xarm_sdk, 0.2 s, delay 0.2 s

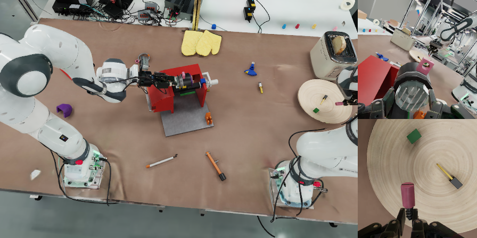R 393 -833 111, -5 -21 -98, 98 19 -9, 12. L 349 95 242, 16 -96 -21, -84 -24 49, 54. Camera -283 28 1110, 44 3 -90, 9 -100 1
right.set_servo_cartesian([392.7, -833.0, 110.6, -174.6, 11.2, 102.1])
right.set_gripper_position(120)
left.set_servo_cartesian([348.7, 94.6, 242.2, 113.6, -58.0, -11.1])
left.set_gripper_position(545)

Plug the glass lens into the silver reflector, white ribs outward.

right.set_servo_cartesian([392.8, -833.0, 110.6, -174.6, 11.2, 102.1])
right.set_gripper_position(2)
left.set_servo_cartesian([352.6, 82.4, 240.2, 115.3, -59.0, -11.6])
left.set_gripper_position(147)
